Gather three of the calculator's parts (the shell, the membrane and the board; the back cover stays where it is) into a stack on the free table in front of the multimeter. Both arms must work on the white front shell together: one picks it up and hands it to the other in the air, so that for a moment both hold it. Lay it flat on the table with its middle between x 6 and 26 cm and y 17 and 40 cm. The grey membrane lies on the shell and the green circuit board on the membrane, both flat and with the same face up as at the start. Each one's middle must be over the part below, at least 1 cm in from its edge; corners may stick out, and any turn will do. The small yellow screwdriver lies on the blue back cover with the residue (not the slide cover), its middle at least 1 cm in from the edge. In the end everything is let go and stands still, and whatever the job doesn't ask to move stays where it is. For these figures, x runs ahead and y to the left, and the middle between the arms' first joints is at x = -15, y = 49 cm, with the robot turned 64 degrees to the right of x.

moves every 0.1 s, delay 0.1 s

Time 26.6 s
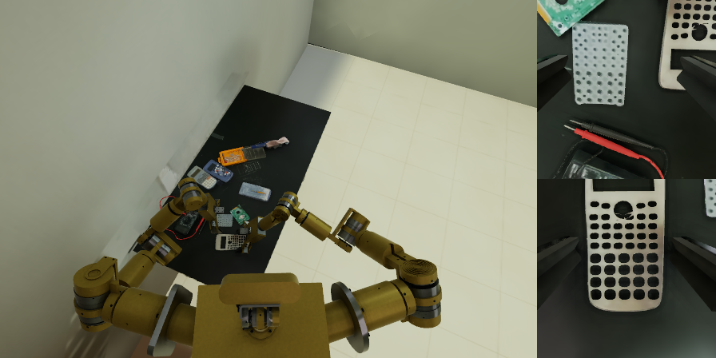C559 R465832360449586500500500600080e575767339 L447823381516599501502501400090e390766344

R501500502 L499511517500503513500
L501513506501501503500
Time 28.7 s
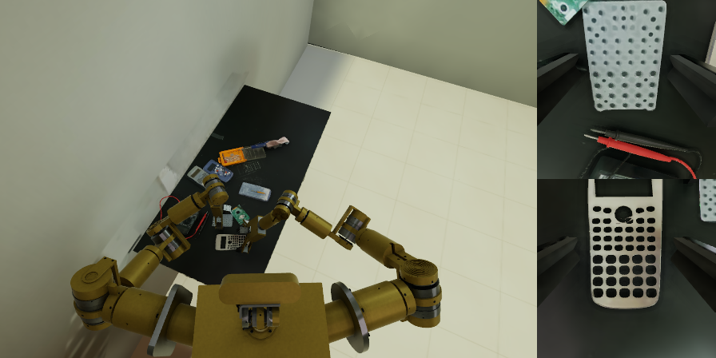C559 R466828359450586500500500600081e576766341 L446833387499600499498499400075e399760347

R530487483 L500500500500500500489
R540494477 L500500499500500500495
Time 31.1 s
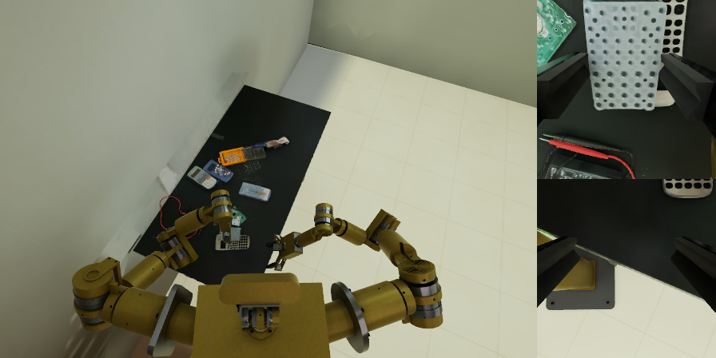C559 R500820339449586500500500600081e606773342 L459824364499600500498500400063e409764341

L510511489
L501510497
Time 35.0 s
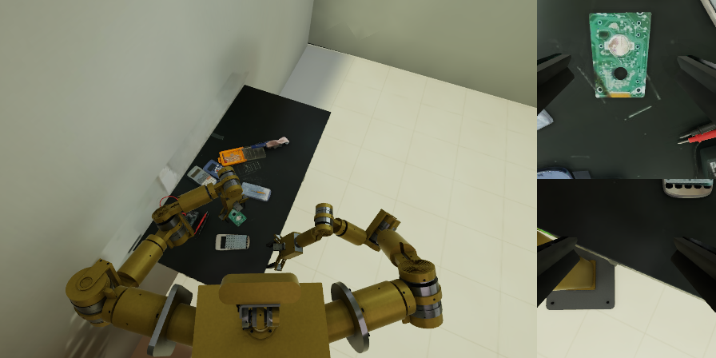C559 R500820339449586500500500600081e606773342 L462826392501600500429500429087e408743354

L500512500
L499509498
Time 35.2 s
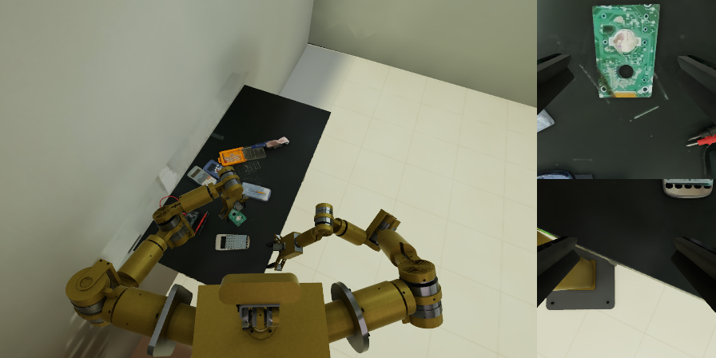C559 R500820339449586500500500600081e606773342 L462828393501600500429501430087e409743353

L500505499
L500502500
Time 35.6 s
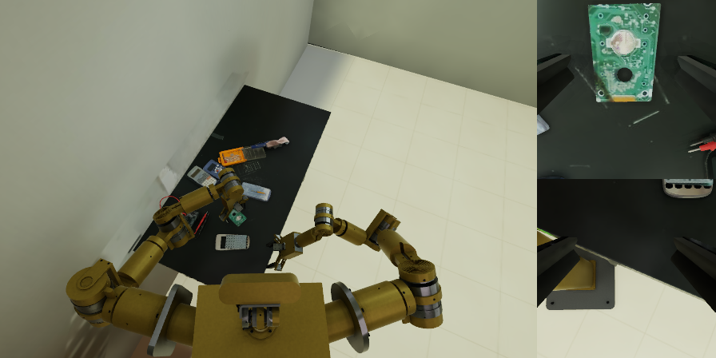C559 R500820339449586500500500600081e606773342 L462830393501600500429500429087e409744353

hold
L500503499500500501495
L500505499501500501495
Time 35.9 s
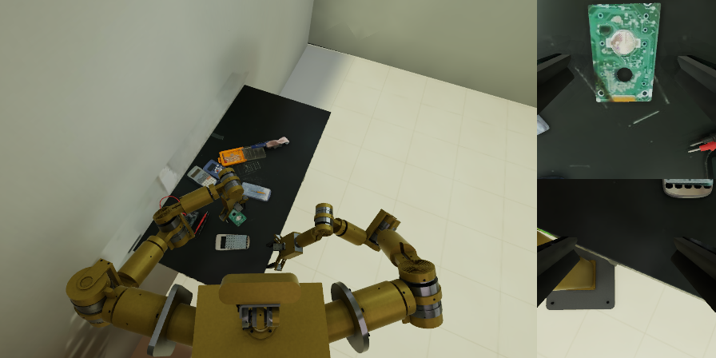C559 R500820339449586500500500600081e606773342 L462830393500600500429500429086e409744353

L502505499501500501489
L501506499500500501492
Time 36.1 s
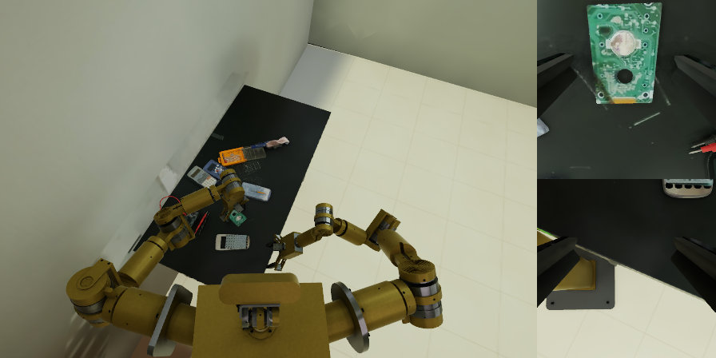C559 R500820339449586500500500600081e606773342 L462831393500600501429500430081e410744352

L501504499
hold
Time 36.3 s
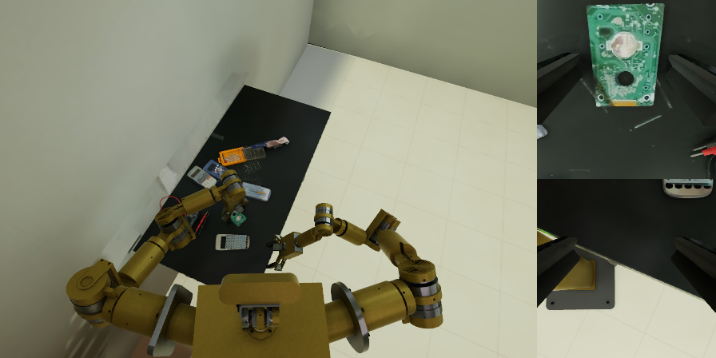C559 R500820339449586500500500600081e606773342 L463832393499600501429500430075e410745352

hold
hold
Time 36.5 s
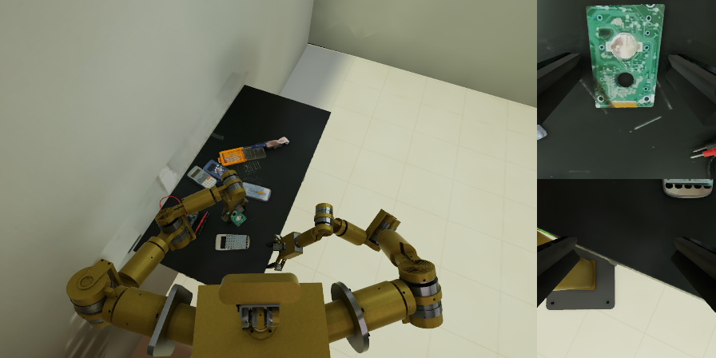C559 R500820339449586500500500600081e606773342 L463833393499600501429500429075e411745352

L500502500
L500504500
L500503499500500500490
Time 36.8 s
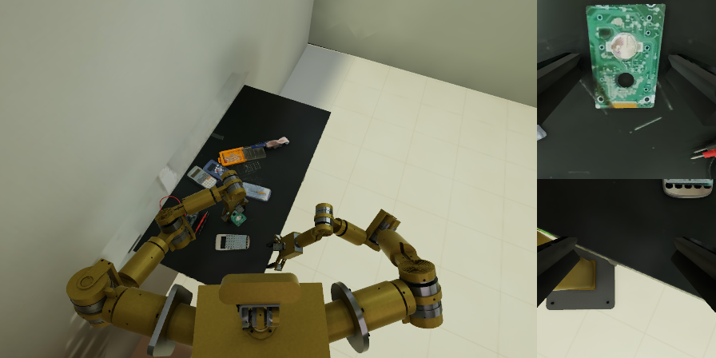C559 R500820339449586500500500600081e606773342 L463833393499600501429500429075e411745352

L499501499500500500490
L500500500500500500489
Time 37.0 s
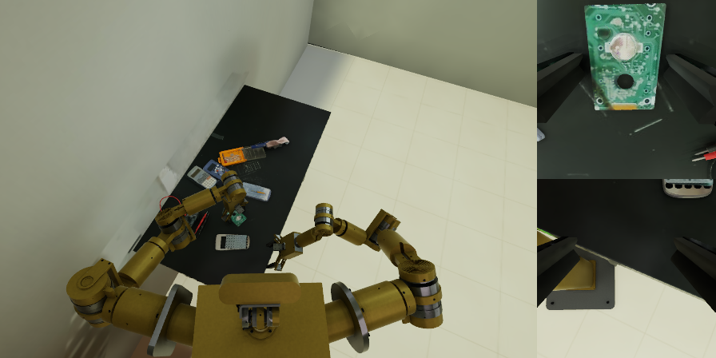C559 R500820339449586500500500600081e606773342 L463833392499600501429500430069e411745352

L500499501500500500495
L500498500500500500492
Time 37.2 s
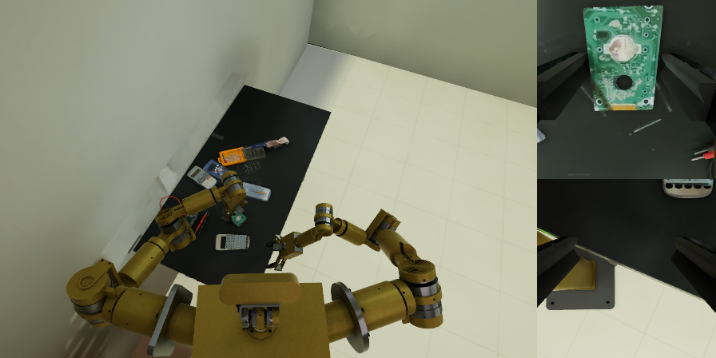C559 R500820339449586500500500600081e606773342 L463833392499600500429499430064e411745352

L500499500500500500494
hold
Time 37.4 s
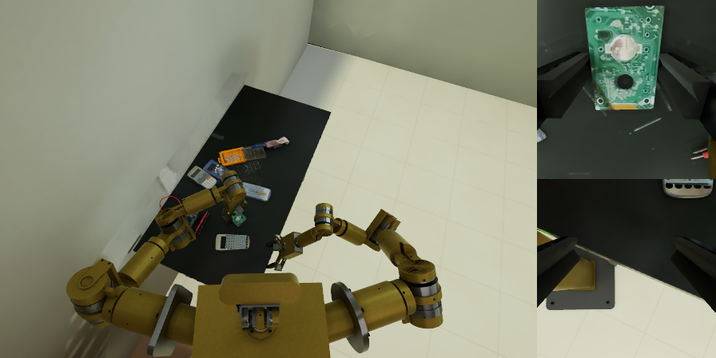C559 R500820339449586500500500600081e606773342 L463833392499600500428499430061e411745352

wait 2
L500500501500500500506
hold
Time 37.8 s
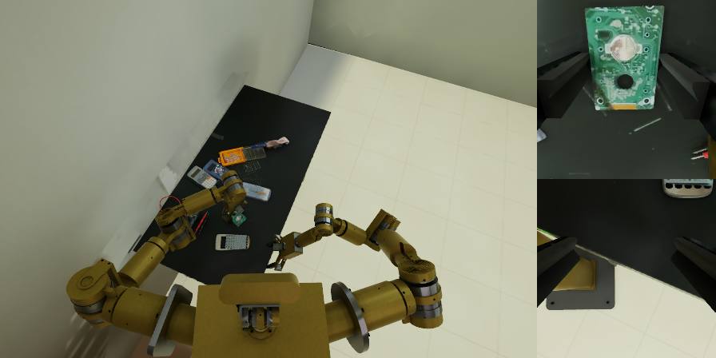C559 R500820339449586500500500600081e606773342 L463833392499600500429499430061e411745352

hold
hold
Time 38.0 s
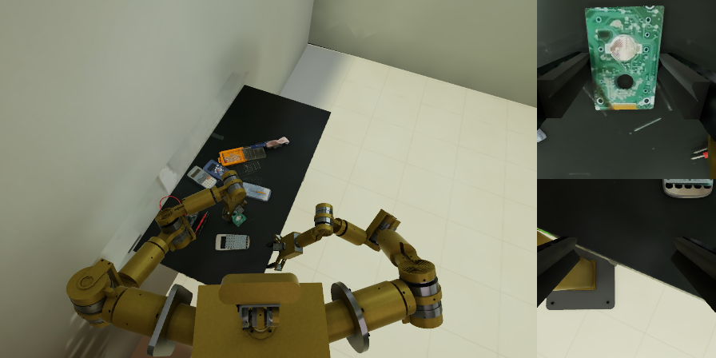C559 R500820339449586500500500600081e606773342 L463833392499600500428499430061e411745352

L500493500
L500486500
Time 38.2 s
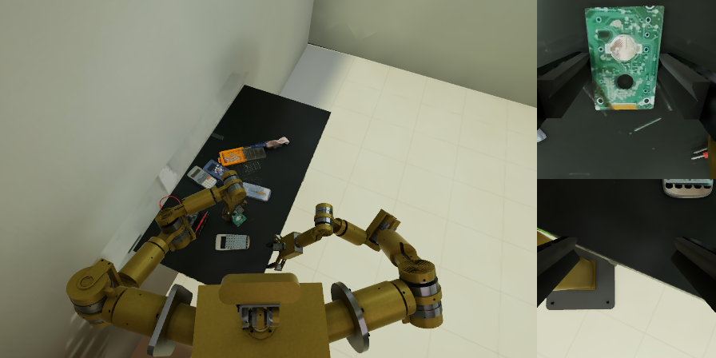C559 R500820339449586500500500600081e606773342 L463833392499600500428499430061e411745352

L501480497
L501476492
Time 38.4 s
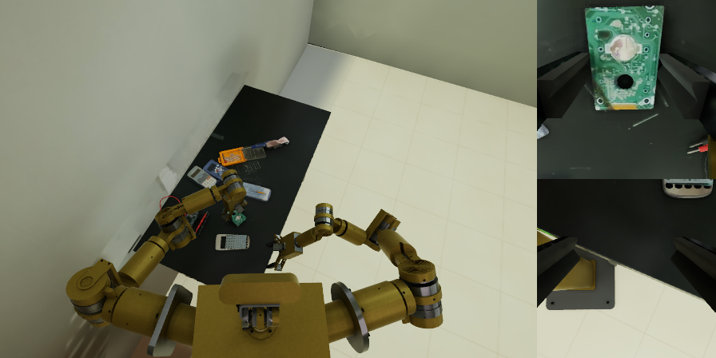C559 R500820339449586500500500600081e606773342 L463830391498600500428499430061e411744352

L501483475
L502492460
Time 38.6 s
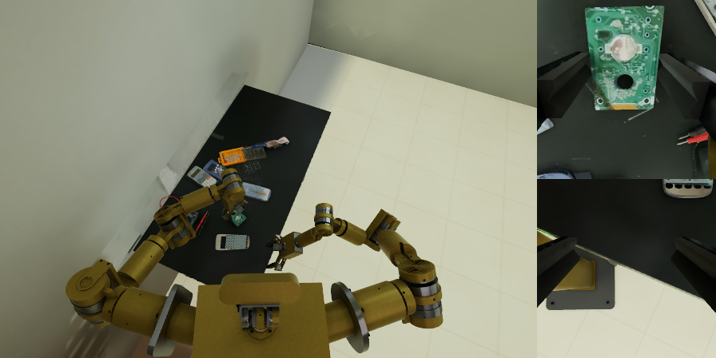C559 R500820339449586500500500600081e606773342 L463825388499600500429499430061e409744353

L502498453
L502498450
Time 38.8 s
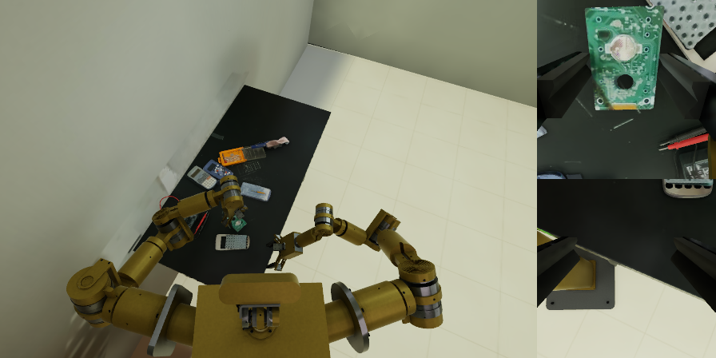C559 R500820339449586500500500600081e606773342 L464823379499600501429500430061e407747352

L502500452
L503501455
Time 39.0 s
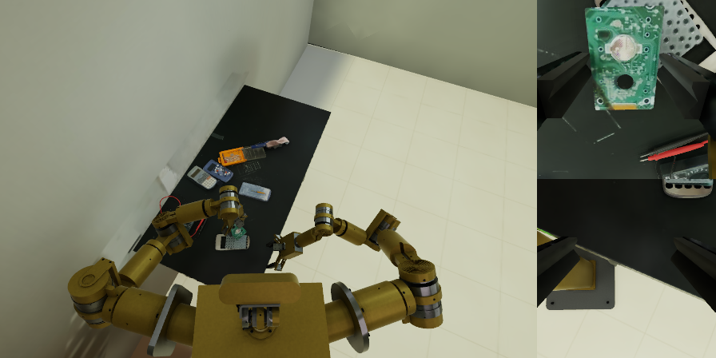C559 R500820339449586500500500600081e606773342 L464822369498600501429500430061e406751350

L502507473
L502512490
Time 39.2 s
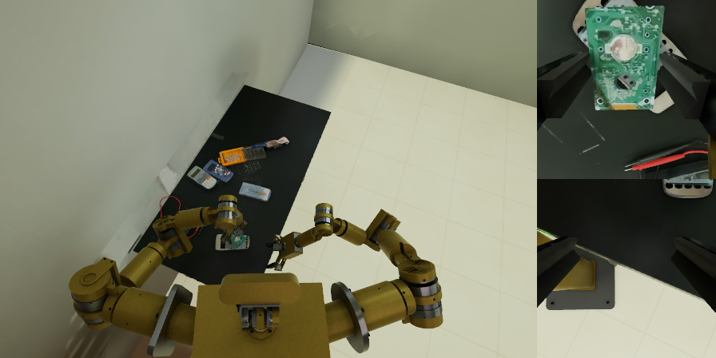C559 R500820339449586500500500600081e606773342 L464823361499600501429500430061e406755348

L499510497
L499507499
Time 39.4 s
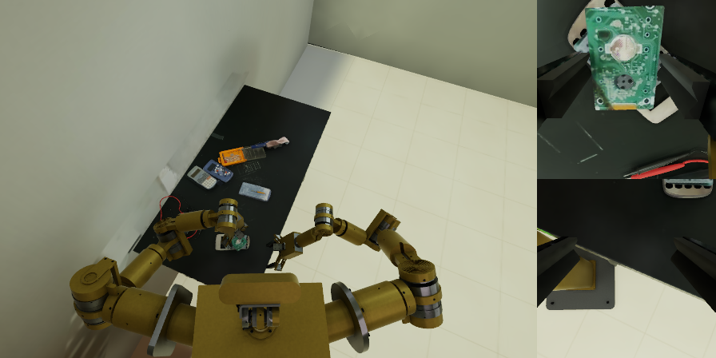C559 R500820339449586500500500600081e606773342 L465825360499600501429500430061e406756347

L499504500
hold
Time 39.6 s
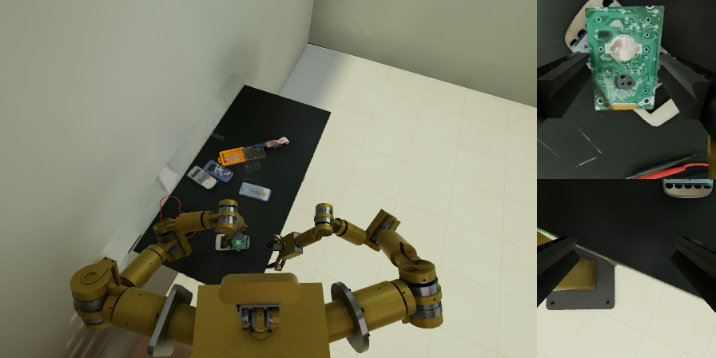C559 R500820339449586500500500600081e606773342 L465826359499600501429500430061e406757347

hold
hold
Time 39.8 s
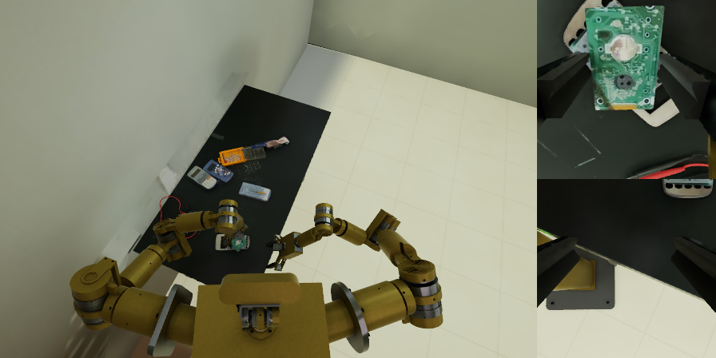C559 R500820339449586500500500600081e606773342 L465826359499600500429500430061e406757347

hold
L500503500
L499506499
L498508499
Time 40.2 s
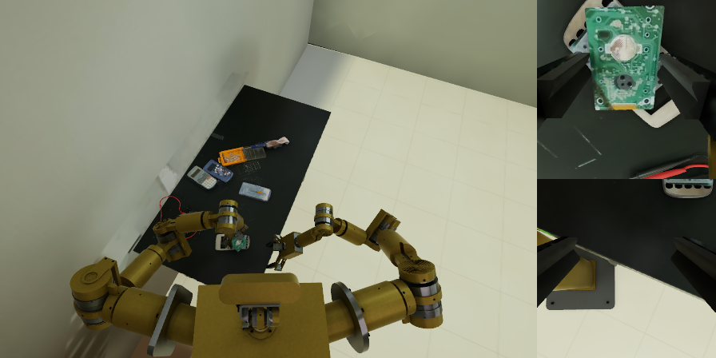C559 R500820339449586500500500600081e606773342 L465827360499600501429500430061e405757347

L498508499
L499507499
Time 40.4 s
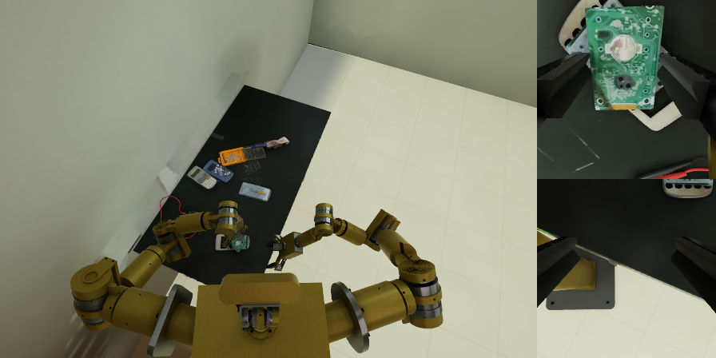C559 R500820339449586500500500600081e606773342 L464829359499600501429500430061e405758346

L499506500
L499503500
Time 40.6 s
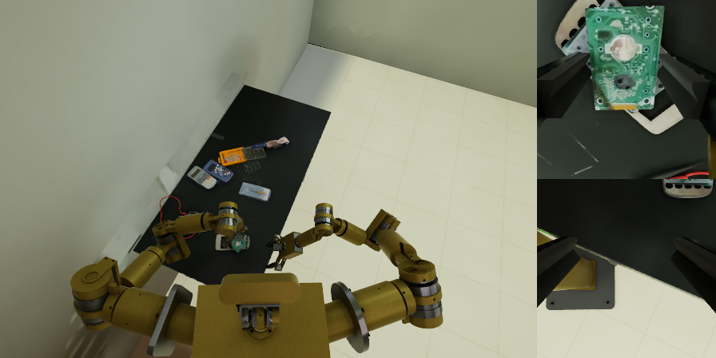C559 R500820339449586500500500600081e606773342 L464830359499600501429500430061e405759346

hold
hold
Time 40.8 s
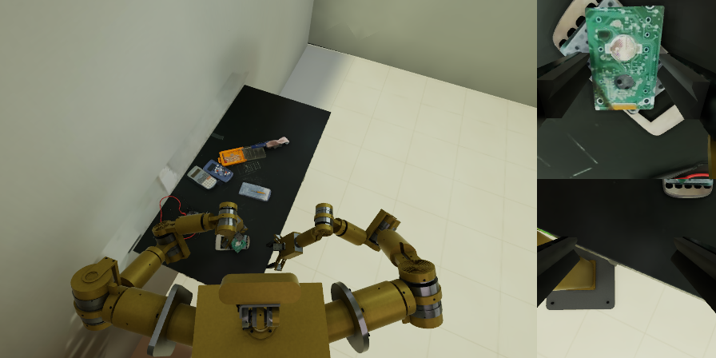C559 R500820339449586500500500600081e606773342 L464831359499600500429500430061e404759346

hold
L500500500500500500514
L500500500500500500505
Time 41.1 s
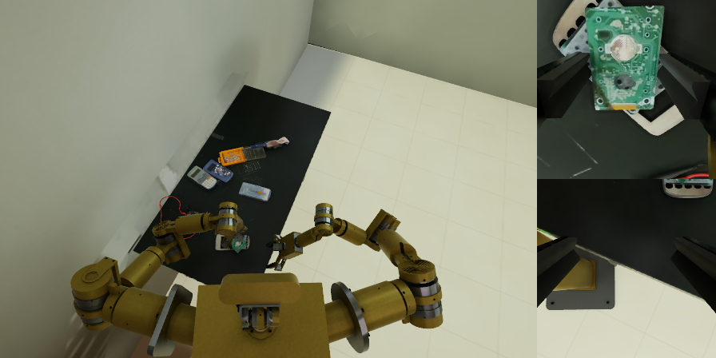C559 R500820339449586500500500600081e606773342 L464831359499600500429500430062e404759346

L500499500500500500511
L500499500500500500506
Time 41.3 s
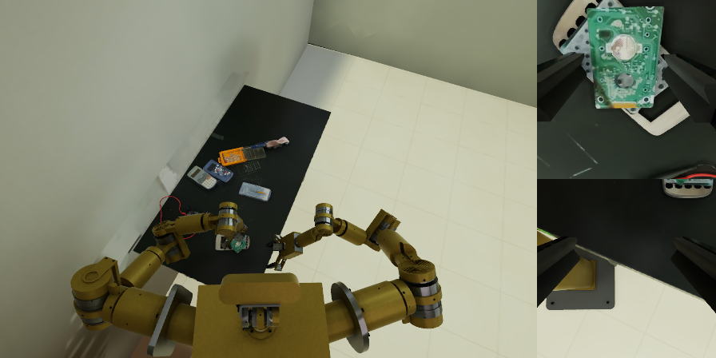C559 R500820339449586500500500600081e606773342 L464831359499600500429500430069e404759346

L500491500500500500505
L501483500
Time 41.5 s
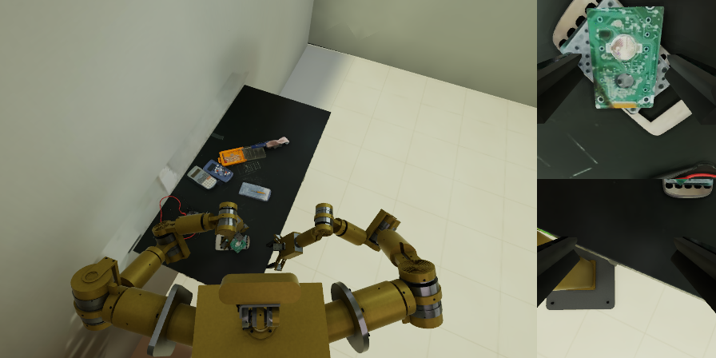C559 R500820339449586500500500600081e606773342 L464830359499600500429499430073e404759346

L489477501
L476475502
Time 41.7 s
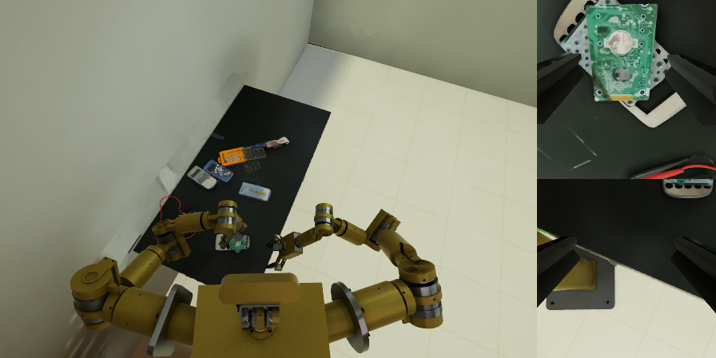C559 R500820339449586500500500600081e606773342 L463826359498600500428499430074e404758347

L461479504
L451483504
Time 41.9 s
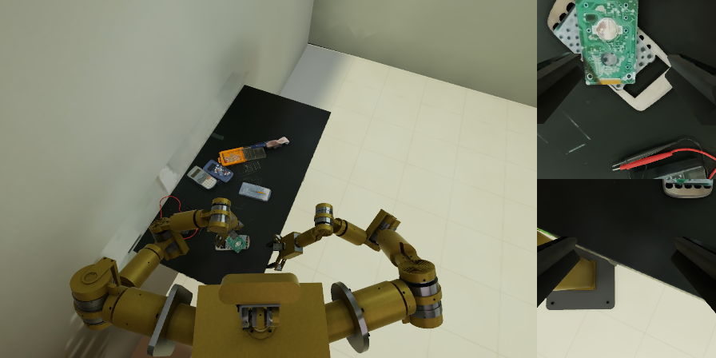C559 R500820339449586500500500600081e606773342 L456821359498600500428499431074e400757348

L448485505
L448485504
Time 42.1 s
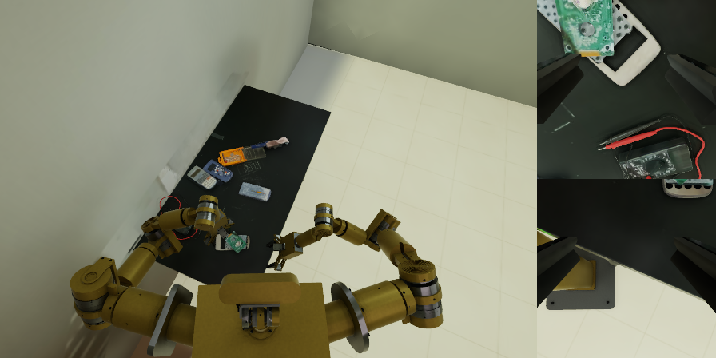C559 R500820339449586500500500600081e606773342 L446817360499600501428499431074e392758349

L462489503
L476493503
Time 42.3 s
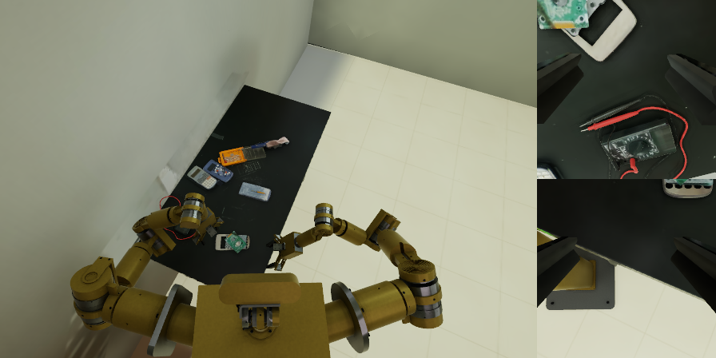C559 R500820339449586500500500600081e606773342 L436814360499600501428499430074e385758350

L488497501
L496499501
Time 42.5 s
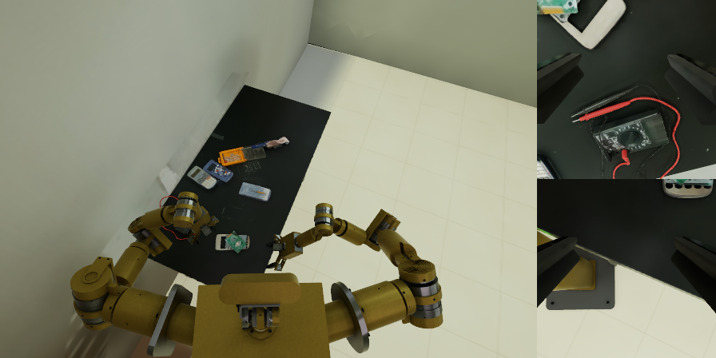C559 R500820339449586500500500600081e606773342 L432813360499600501429500430074e381758350

L500500500
hold
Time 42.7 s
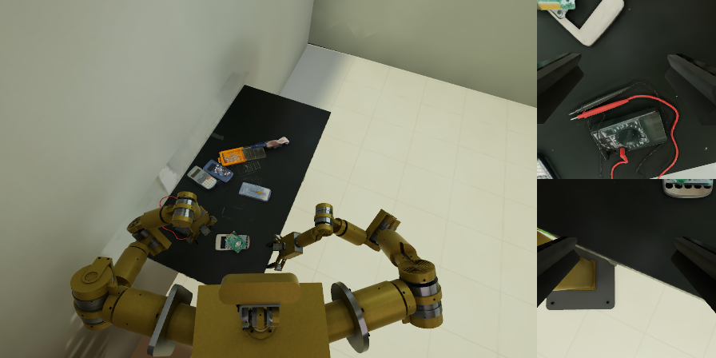C559 R500820339449586500500500600081e606773342 L431813360499600501429500430074e381758350

hold
hold
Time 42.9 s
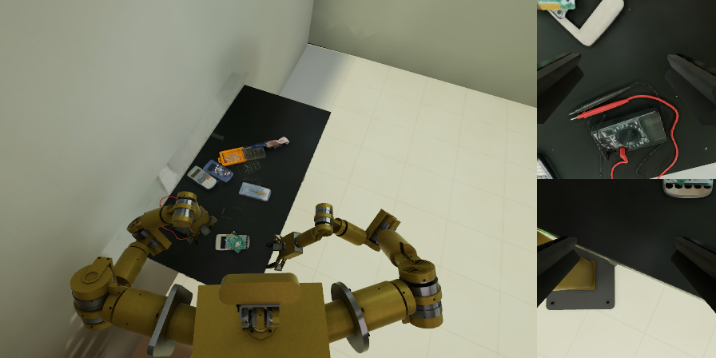C559 R500820339449586500500500600081e606773342 L431813360499600501429500430074e381758350

hold
hold
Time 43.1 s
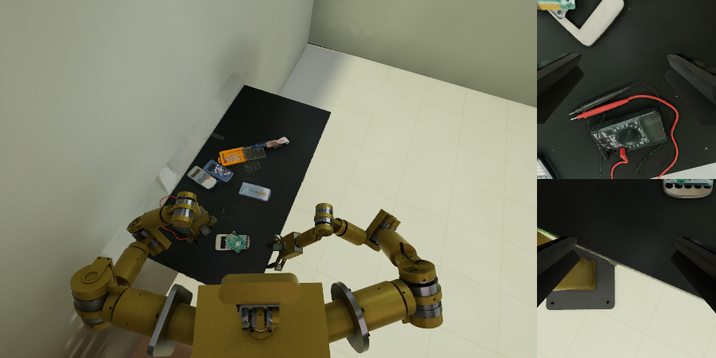C559 R500820339449586500500500600081e606773342 L431813360499600501429500430074e381758350

hold
hold
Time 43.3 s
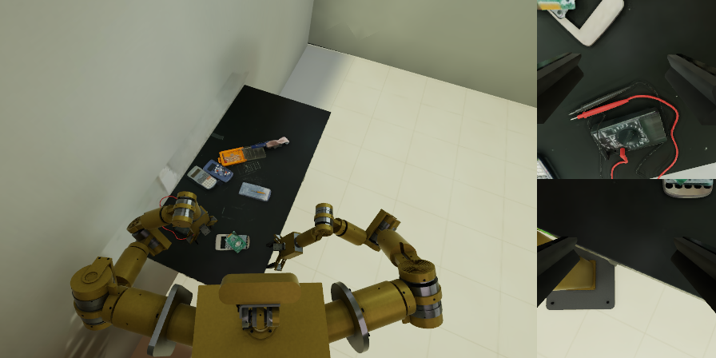C559 R500820339449586500500500600081e606773342 L431813360499600501429500430074e381758350

hold
hold
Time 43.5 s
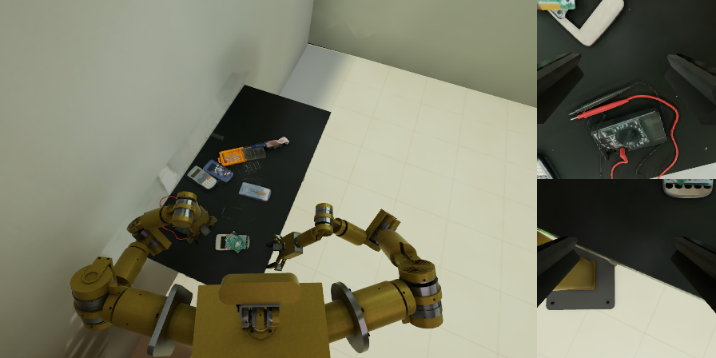C559 R500820339449586500500500600081e606773342 L431813360499600501429500430074e381758350

hold
hold
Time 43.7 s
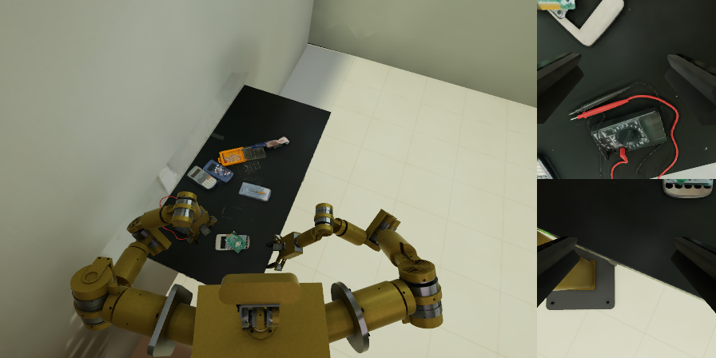C559 R500820339449586500500500600081e606773342 L431813360499600501429500430074e381758350

done
